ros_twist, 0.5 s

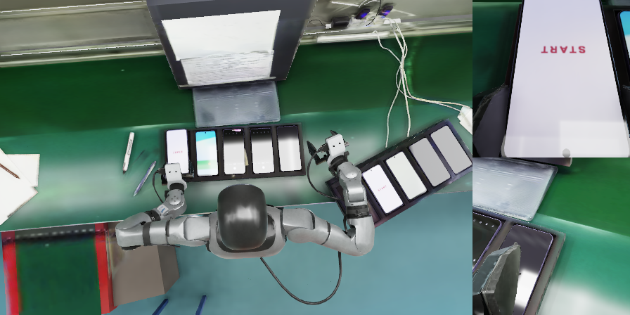R 258 -267 149, 81 30 -50, 35 -94 0, 79. L 222 216 51, 84 2 -54, 2 -100 0, 76. Camera 40 26 1257, 15 -1 -99, -7 -100 0

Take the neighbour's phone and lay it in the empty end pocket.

right_twist: {linear: {x: 0.000, y: 0.000, z: 0.000}, angular: {x: 0.00, y: 0.00, z: 0.00}}
right_gripper: {position: 0.080}
left_twist: {linear: {x: 0.000, y: -0.002, z: 0.000}, angular: {x: 0.01, y: 0.01, z: -0.01}}
left_gripper: {position: 0.062}
